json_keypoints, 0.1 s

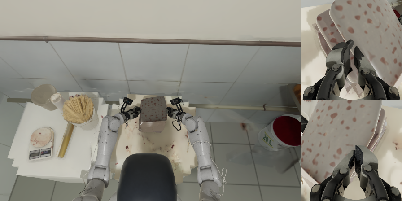R 626 -105 161, 56 67 -48, 52 -74 -43, 0. L 616 87 161, 58 -66 -47, -50 -75 44, 0. Camera 78 -26 1319, 47 3 -88, 4 -100 -1
{"right": {"points": [559.2, -186.0, 219.4, 621.2, -97.9, 165.6, 631.6, -112.7, 157.1]}, "left": {"points": [546.4, 166.2, 217.8, 611.2, 79.2, 165.5, 621.2, 94.2, 156.8]}}

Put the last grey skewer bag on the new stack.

{"right": {"points": [578.1, -158.9, 220.2, 638.9, -67.7, 170.4, 649.9, -81.9, 161.7]}, "left": {"points": [573.2, 161.3, 219.6, 635.4, 71.2, 169.6, 646.0, 85.6, 160.7]}}
